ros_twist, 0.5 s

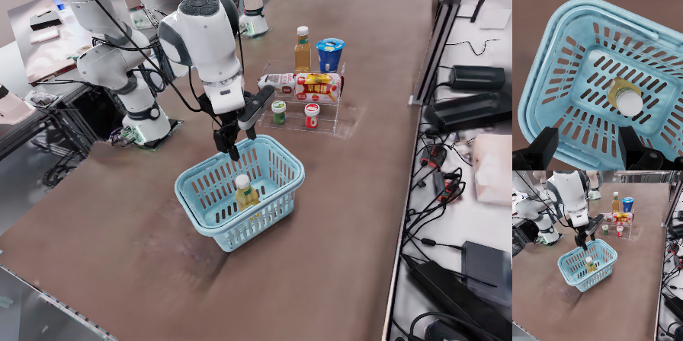R 555 -155 229, 3 6 -100, -14 -99 -6, 62. Camera 878 -606 743, -37 56 -74, 90 42 -13

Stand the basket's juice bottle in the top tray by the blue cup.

twist: {linear: {x: 0.012, y: -0.068, z: 0.000}, angular: {x: -0.06, y: 0.04, z: -0.28}}
gripper: {position: 0.063}
